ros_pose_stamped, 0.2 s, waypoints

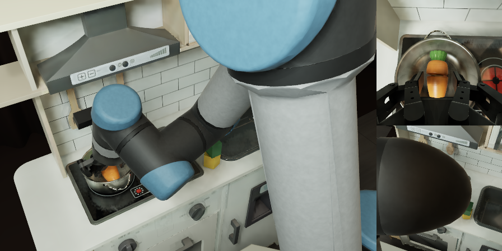R 450 250 43, 42 1 -91, 3 -100 0, 46. Camera -111 376 671, 64 -37 -68, -50 -86 0
pose: {position: {x: 0.4501, y: 0.2502, z: 0.0433}, orientation: {x: -0.976, y: -0.015, z: -0.217, w: 0.003}}
gripper: {position: 0.0460}

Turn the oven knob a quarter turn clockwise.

pose: {position: {x: 0.3978, y: 0.2363, z: 0.1123}, orientation: {x: -0.976, y: -0.015, z: -0.218, w: 0.002}}
